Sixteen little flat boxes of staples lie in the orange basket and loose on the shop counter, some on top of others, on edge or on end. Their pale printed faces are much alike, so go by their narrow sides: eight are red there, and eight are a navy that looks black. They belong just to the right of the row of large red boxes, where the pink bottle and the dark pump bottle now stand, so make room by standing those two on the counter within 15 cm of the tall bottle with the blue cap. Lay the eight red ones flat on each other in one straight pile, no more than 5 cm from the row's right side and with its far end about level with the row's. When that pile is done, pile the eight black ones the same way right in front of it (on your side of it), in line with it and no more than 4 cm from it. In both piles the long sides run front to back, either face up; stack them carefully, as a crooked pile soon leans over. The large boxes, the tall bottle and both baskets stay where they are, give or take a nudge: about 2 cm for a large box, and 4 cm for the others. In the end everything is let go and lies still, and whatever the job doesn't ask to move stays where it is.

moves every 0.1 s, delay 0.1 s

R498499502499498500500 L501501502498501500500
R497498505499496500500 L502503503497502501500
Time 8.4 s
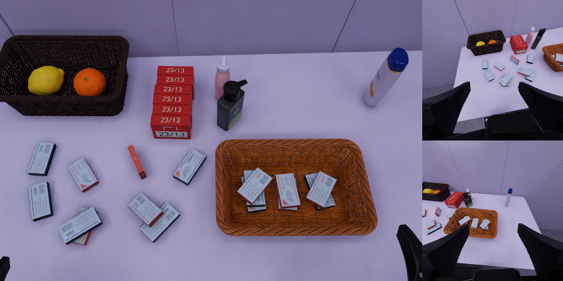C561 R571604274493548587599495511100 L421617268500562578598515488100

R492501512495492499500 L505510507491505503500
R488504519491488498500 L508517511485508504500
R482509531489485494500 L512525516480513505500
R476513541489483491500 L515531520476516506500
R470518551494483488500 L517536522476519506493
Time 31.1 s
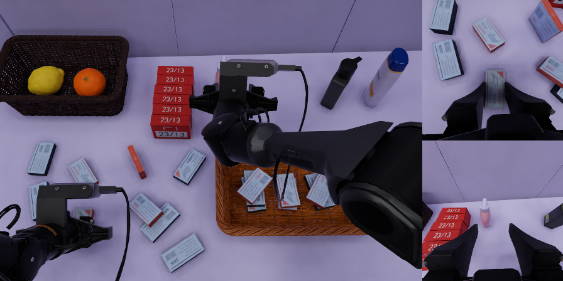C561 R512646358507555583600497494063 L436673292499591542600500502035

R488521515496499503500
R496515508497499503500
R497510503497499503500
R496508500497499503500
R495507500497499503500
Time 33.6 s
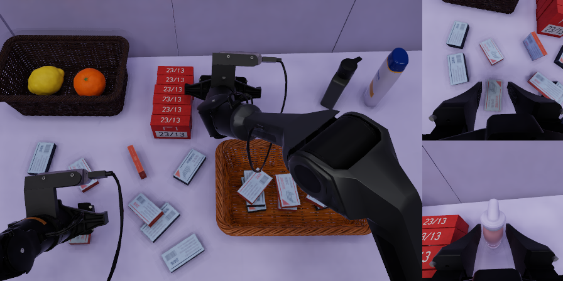C561 R508662375504558581600501494048 L435664298497586551599496513053

R499499501501499499478 L489485547509469503500
R499498501500499499481 L488492545506468504500
R499499501500499499489 L488504537501472504500
R499499500500499499489 L490512529498476504500
R500493500501500500489 L493516516497486503505
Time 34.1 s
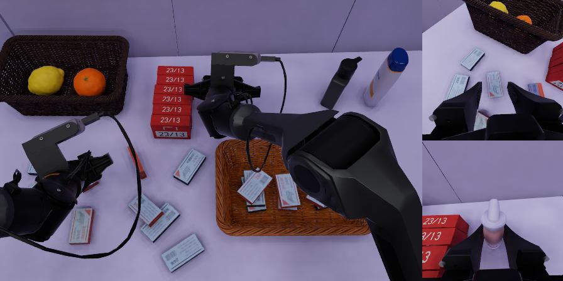C561 R508662376504558582600500495035 L432660317472579554586496550053

R500487500 L495516507498492502505
R500482500 L496510502499497501500
R500477500 L498504502
R500479500 L499500503
R500484500 L499499502
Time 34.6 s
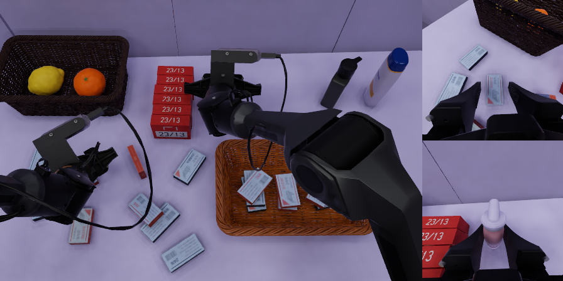C561 R508659376504558581600499496035 L431665319465580549582500558058

R500488501 L499499502
R500490501 L499499502
R500490500 L499499502
R500490501
R501491501
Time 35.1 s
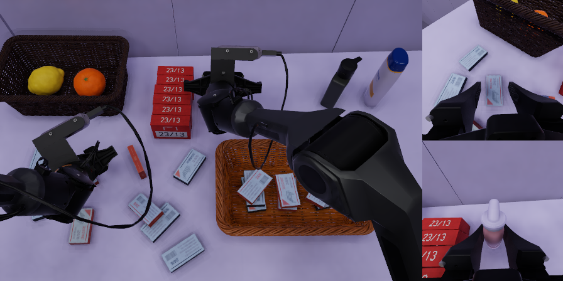C561 R508658376504558581600499496035 L431665320465580549581499558058

R501494500
R501497500
hold
hold
hold
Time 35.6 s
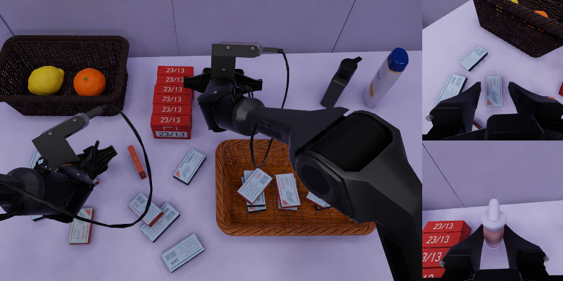C561 R508656376504557582600500495035 L431665320465580550581499558058

hold
R505500498
R509499496500500499490
R520498490499500496490
R530496486500499494490
R543495479500498492490
R551495473501496491490
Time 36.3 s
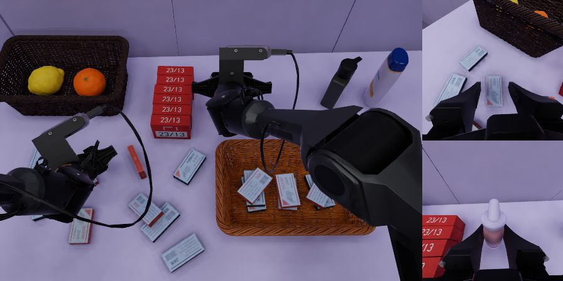C561 R515655372506558581600495496035 L431665320465580550581499558058

R555496469502494491490
R556496467503492491490
R555496469503492494490
R553496471502492496490
R553497474502494499490
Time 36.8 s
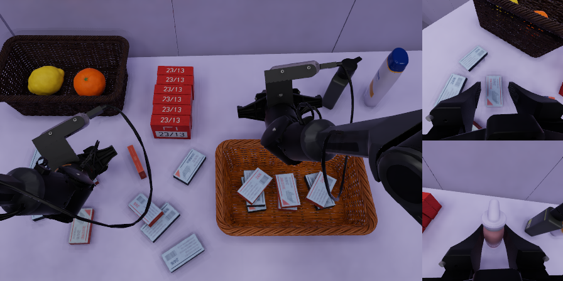C561 R538653358505556582598483505035 L431665320465580550581499558058

R553498476501495502490
R554500480501498504490
R555500483501500506490
R559501488501502508490
R562502491500504509490
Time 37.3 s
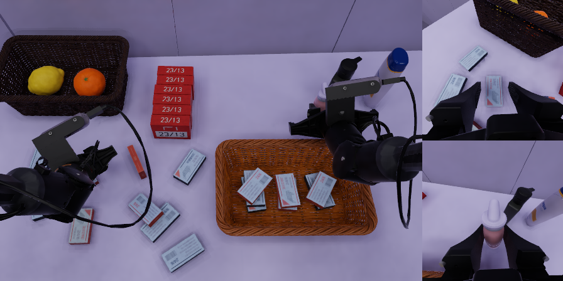C561 R562652350501556583599486508035 L431665320465580550581499558058

R562504497500506509490
R560506500500507508490
R552510503500506507490
R546513506500506506490
R531518507500504504490
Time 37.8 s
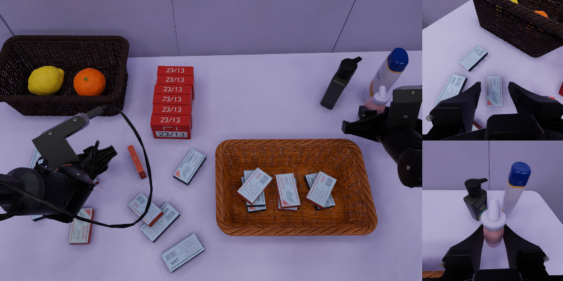C561 R588653349504556583600496498035 L431665320465580550581499558058

R519521506499503503490
R508519505
R503516503
R501510503
R501505503
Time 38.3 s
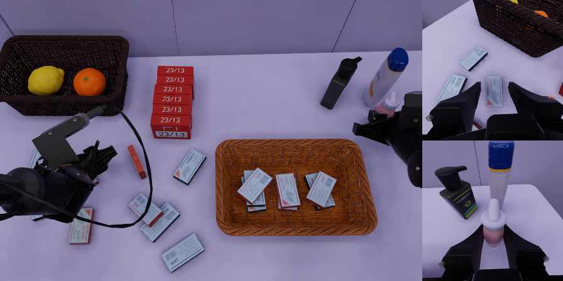C561 R594660350505558582600498495035 L431665320465580550581499558058

R502503503
R502503503
R501503502
R501503502
R501502502
R501501501
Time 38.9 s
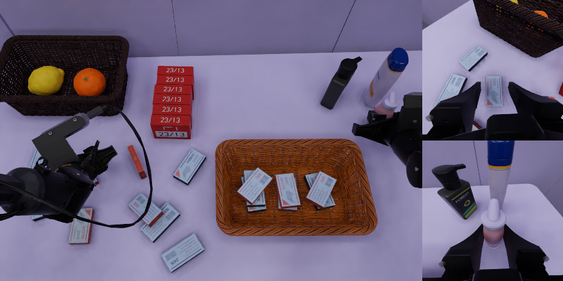C561 R595660350505557582600499495035 L431665320465580550581499558058

hold
hold
hold
R500501500500500500525
R500501499500500500525
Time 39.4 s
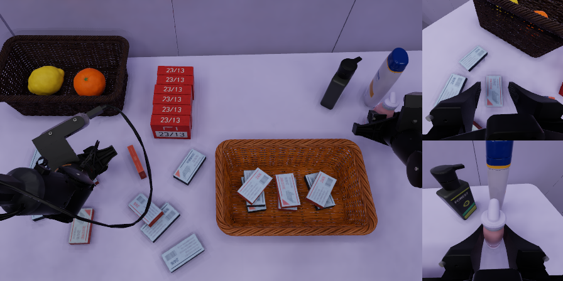C561 R595660350505557582600499495038 L431665320465580550581499558058

R500501499500500500517
R500503498
R499501493
R499497488
R498489476
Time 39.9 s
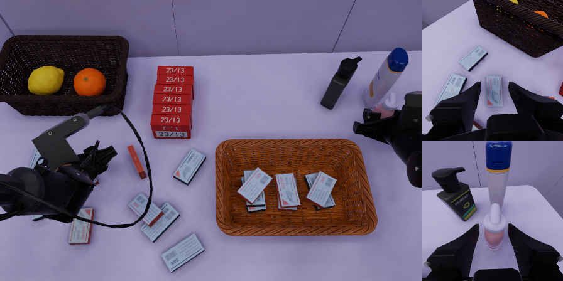C561 R595660351505556583600499495059 L431665320465580550581499558058

R497481465
R495468460498504506500
R494459459498508511500
R489464451494514519500
R485474443490518523500
